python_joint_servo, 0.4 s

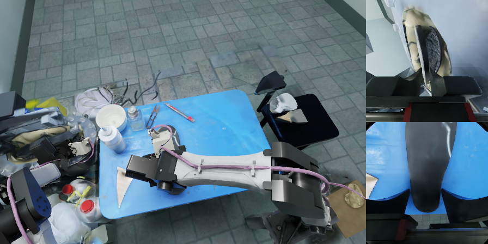R joints 57 125 94 -48 26 60, 281 31 194, 46 -11 -88, -12 -99 6, 86. L joints 13 155 93 23 9 98, 602 453 59, 77 1 -63, -63 0 -77, 20. Camera 115 47 860, 44 -17 -88, -36 -93 0
right.servo_j([0.992, 2.190, 1.642, -0.844, 0.462, 1.053])
right.gripper.move(0.086)
left.servo_j([0.221, 2.710, 1.617, 0.397, 0.160, 1.713])
left.gripper.move(0.020)

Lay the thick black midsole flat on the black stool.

right.servo_j([0.992, 2.232, 1.641, -0.848, 0.462, 1.052])
right.gripper.move(0.083)
left.servo_j([0.240, 2.495, 1.365, 0.461, 0.170, 1.721])
